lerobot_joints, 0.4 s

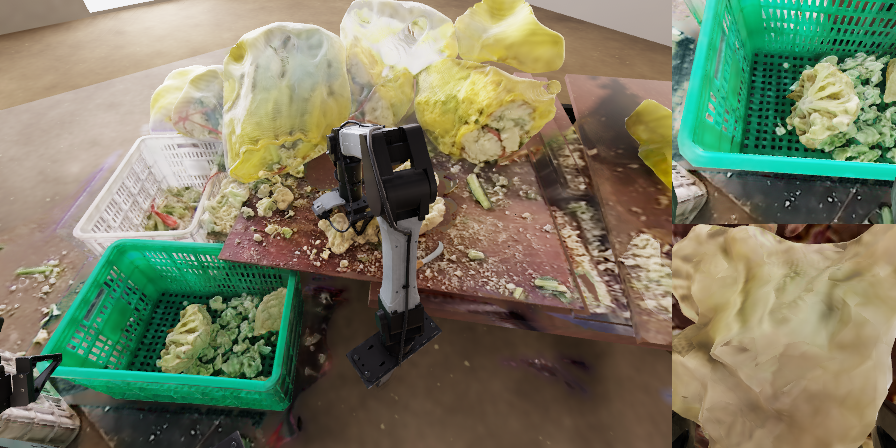R joints -17 112 81 -69 1 -97, 303 -326 387, -17 3 -98, 97 -16 -18, 84. L joints 43 85 67 -60 40 70, 286 352 504, 56 -35 -75, -52 -85 1, 98. Camera -111 7 1042, 52 -35 -78, -55 -83 1
{"right_j1.pos": -16.9, "right_j2.pos": 112.2, "right_j3.pos": 81.1, "right_j4.pos": -69.0, "right_j5.pos": 1.3, "right_j6.pos": -97.3, "right_grip.pos": 85, "left_j1.pos": 43.4, "left_j2.pos": 84.7, "left_j3.pos": 67.3, "left_j4.pos": -60.0, "left_j5.pos": 39.9, "left_j6.pos": 70.2, "left_grip.pos": 99}

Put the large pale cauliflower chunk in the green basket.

{"right_j1.pos": -8.4, "right_j2.pos": 107.4, "right_j3.pos": 84.4, "right_j4.pos": -76.7, "right_j5.pos": -0.3, "right_j6.pos": -88.9, "right_grip.pos": 44, "left_j1.pos": 43.4, "left_j2.pos": 84.7, "left_j3.pos": 67.3, "left_j4.pos": -60.0, "left_j5.pos": 39.9, "left_j6.pos": 70.2, "left_grip.pos": 100}
